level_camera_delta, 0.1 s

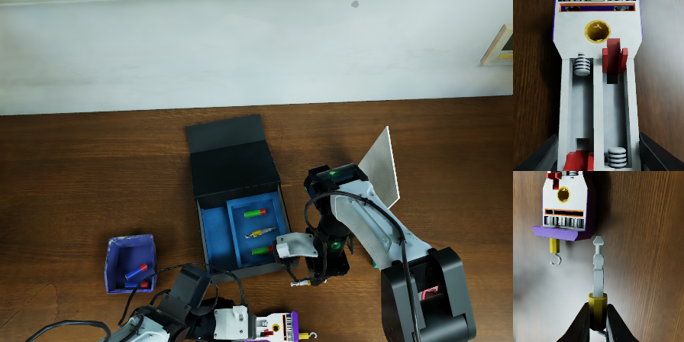R 105 846 208, -18 89 -42, -8 41 91, 10. L -49 921 123, 63 77 1, 3 -1 -100, 44. Camera 941, -1 88 47, 100 1 0

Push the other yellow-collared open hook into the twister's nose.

R515504480497504503490 L500500500500500500486
